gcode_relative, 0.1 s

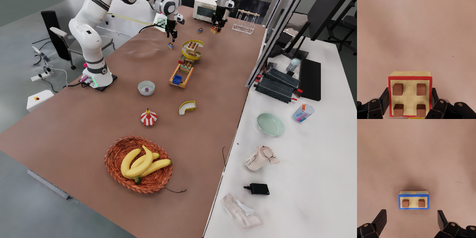R 211 149 81, 0 0 -100, 89 -46 0, 82. L 568 276 216, 0 -1 -100, 85 -52 0, 64. Camera 851 -1151 851, -20 55 -81, 90 43 7

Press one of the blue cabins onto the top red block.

T1 G91 G1 X0.0 Y0.0 Z0.0 A0.0 B0.0 C0.0 S81.2
T2 G91 G1 X-3.5 Y-8.6 Z1.7 A-0.2 B-0.1 C0.3 S23.7
